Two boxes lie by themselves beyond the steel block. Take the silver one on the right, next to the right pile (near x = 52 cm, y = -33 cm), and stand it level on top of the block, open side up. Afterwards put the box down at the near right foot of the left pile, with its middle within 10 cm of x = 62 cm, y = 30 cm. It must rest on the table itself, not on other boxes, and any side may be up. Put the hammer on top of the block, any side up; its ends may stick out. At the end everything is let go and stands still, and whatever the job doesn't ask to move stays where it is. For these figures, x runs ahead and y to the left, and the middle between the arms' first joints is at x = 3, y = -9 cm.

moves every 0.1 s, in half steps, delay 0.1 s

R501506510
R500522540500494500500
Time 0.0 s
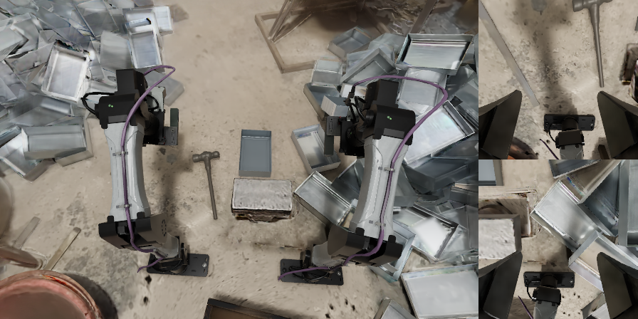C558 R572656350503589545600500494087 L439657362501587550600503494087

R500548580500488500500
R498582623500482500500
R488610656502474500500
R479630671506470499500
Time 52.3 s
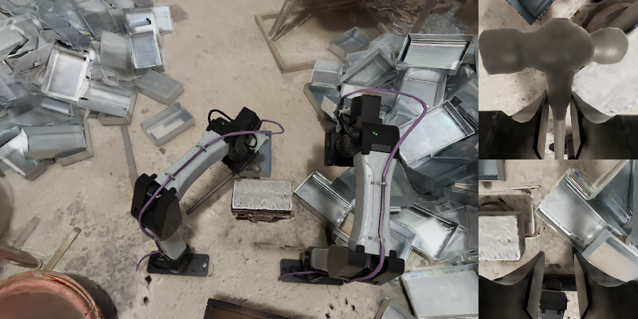C558 R567662346503589546600499494034 L497693356523595522564502423023

L547482451500560496490
L546482453500560496490
L546482453498560496490
L548482453498560498490
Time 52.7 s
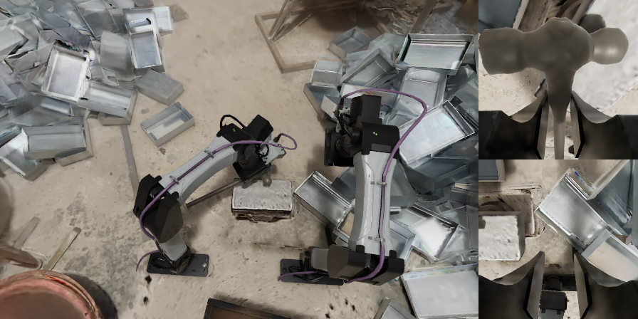C558 R567662346503589546600499494034 L505693350529594516540503408023

L548484453496560498490
L550486455496560498490
L533484467494544499490
L523494472494536499490
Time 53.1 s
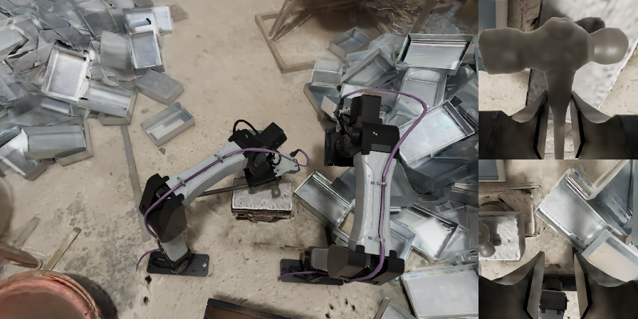C558 R567662346503589546600499494034 L513693344533594508513504401023

L516500474494530499490
L514506475494528501490
L514510477494526501490
L512514477492520501490
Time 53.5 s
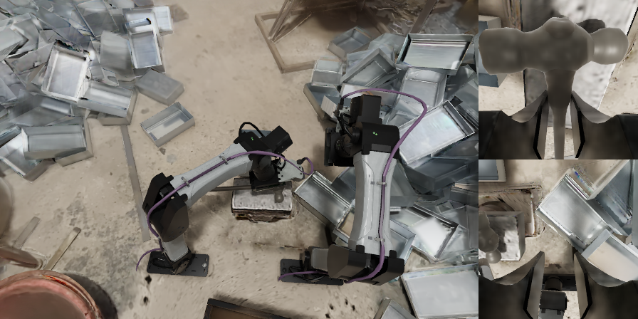C558 R567662346503589546600499494034 L516694342533594504500504400023

L508518481492514499490
L505520485492510499490
L503522488492508499490
L503520488492508499490
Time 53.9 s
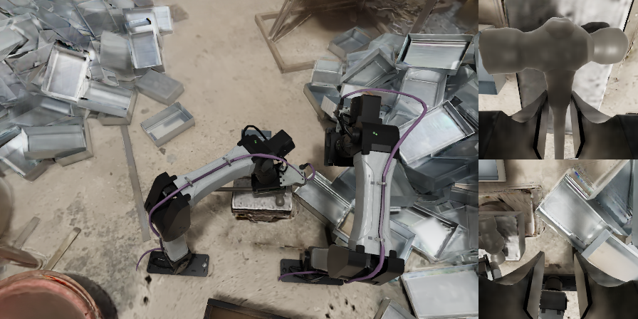C558 R567662346503589546600499494034 L517697341533594502495504400023

L505516487492508497490
L505510487492506497490
L503506488492506499490
L503504488492506499490
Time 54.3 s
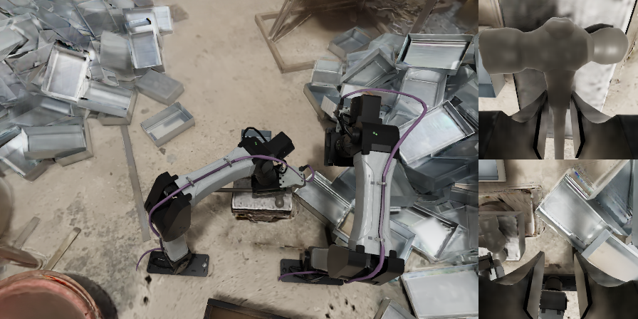C558 R567662346503589546600499494034 L517698341533594502494504400023

L501504488492506499490
L501504488492506499490
L501504488492504499490
L499504490494504501490
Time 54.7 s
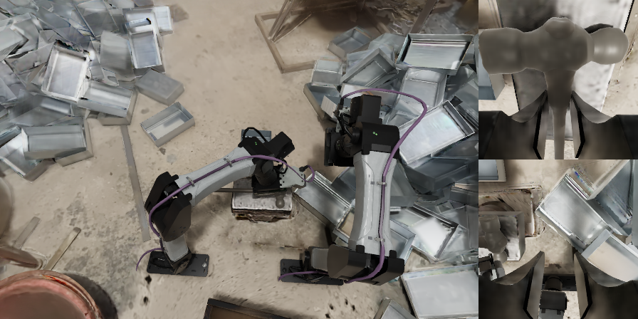C558 R567662346503589546600499494034 L518698340534594500493503400023

L497504492
L495502494
L495502494
L495502494
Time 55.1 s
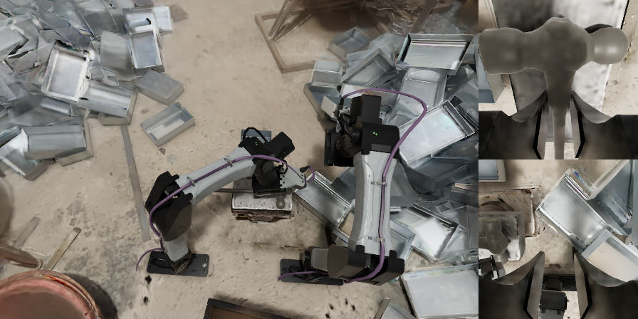C558 R567662346503589546600499494034 L518699340535594499491502400023

L495502494
L495502494
L495502494
L495502494
L496502496
L496502496
L496502496498498502528
L496502496498500502528
L496502496498498502524
L492502503
L492502505
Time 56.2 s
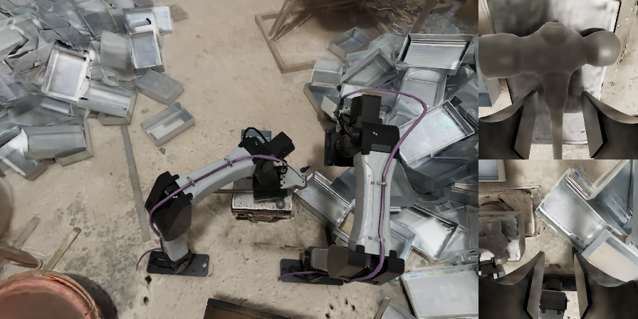C558 R567662346503589546600499494034 L519698339536593497491500400050

L492502505
L492504505
L492492505
L492482505
L492456503
L492440499
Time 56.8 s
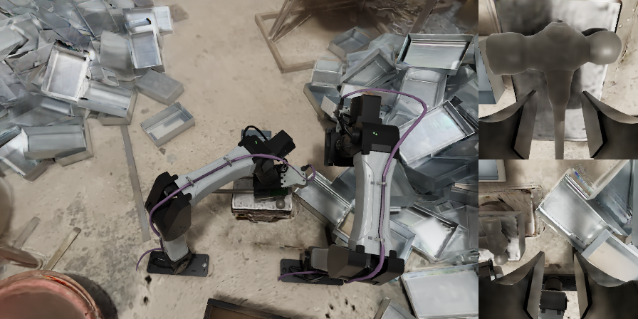C558 R567662346503589546600499494034 L519696340537593499491502400050

L487422495497500506500
L481418492495500511500
L473430489491500515500
L466448485490500517500
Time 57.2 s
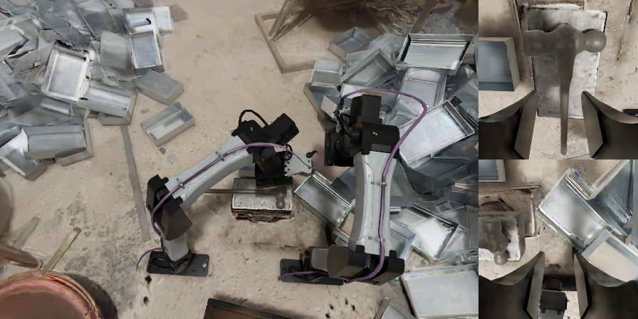C558 R567662346503589546600499494034 L521678341542591503491507401050

L462474486488500519500
L465490487488500519500
L471508493488500517500
L478518498489500515500
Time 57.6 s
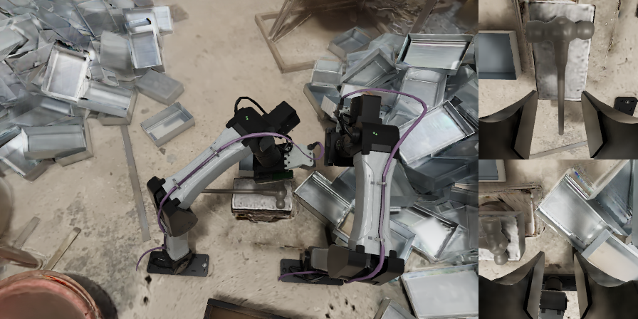C558 R567662346503589546600499494034 L518668339540591502491506401050

L484524502491500513500
L492524505493500511500
L495522507495500509500
L497522506495500509500
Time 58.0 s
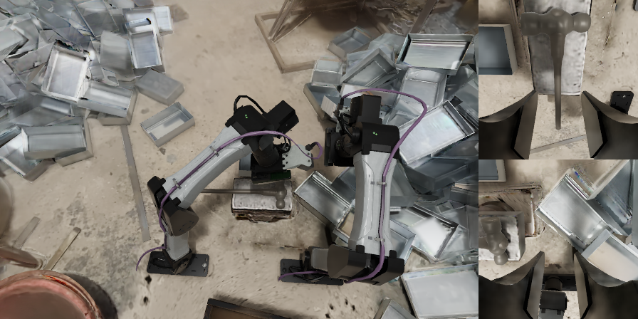C558 R567662346503589546600499494034 L517669339538593500491503400050

L497518506497500506500
L496512502
L496506500
L498504498
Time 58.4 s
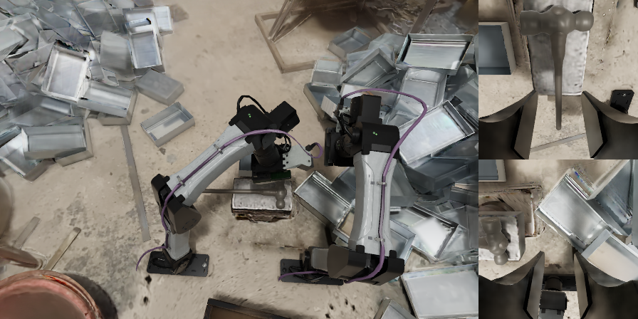C558 R567662346503589546600499494034 L517670339536593498491502400050

L498504498
L498504498
L498504498
L498504498
L498504498
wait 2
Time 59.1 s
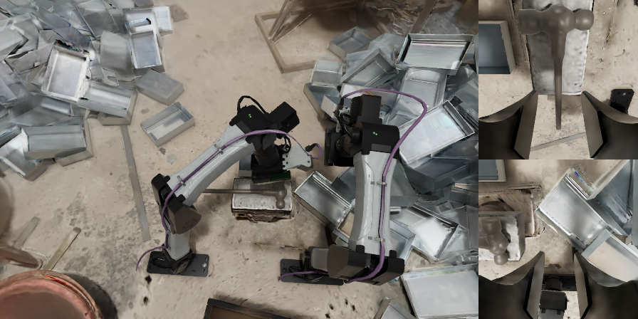C558 R567662346503589546600499494034 L516671339535594498491501400050

hold
hold
hold
hold
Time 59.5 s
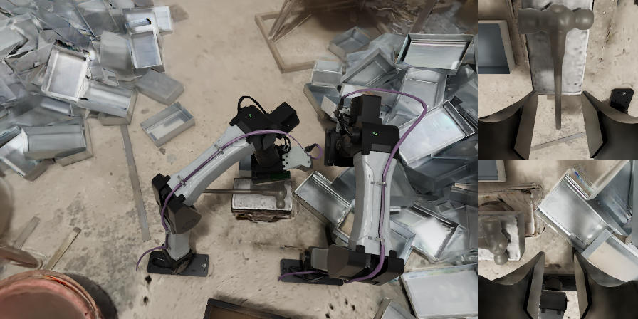C558 R567662346503589546600499494034 L516671339535594498491501400050

hold
hold
hold
hold
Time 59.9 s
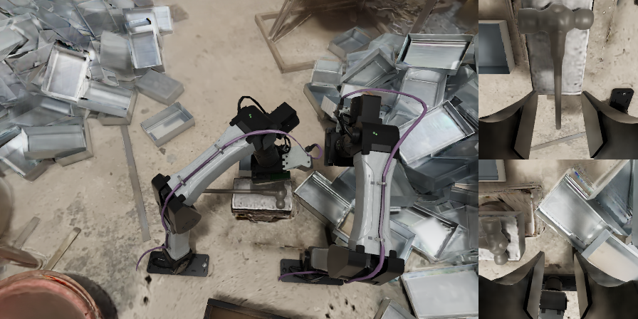C558 R567662346503589546600499494034 L516671339534594498491501400050

hold
hold
hold
hold
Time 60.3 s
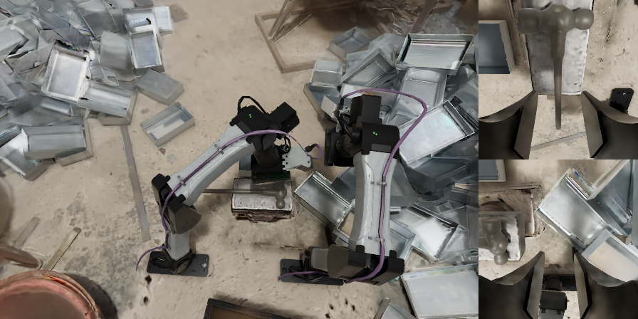C558 R567662346503589546600499494034 L516671339534594498491501400050

done
